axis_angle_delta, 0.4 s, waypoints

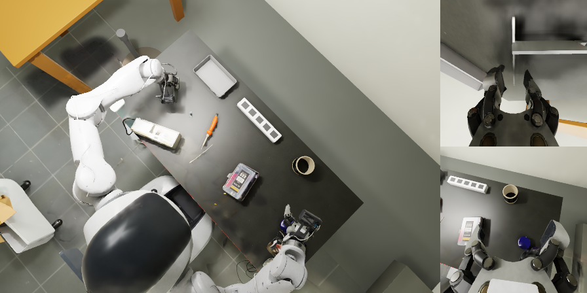R 455 -345 276, 77 21 -60, 27 -96 1, 121. L 471 497 41, 26 -13 -96, -67 69 -28, 37. Camera 306 -26 1275, 9 10 -99, 73 -69 0

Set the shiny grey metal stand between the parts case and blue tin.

left position: 0.3 0.0 -0.4; rotation: 0.56 -0.81 0.19 0.3; gripper: 3.1
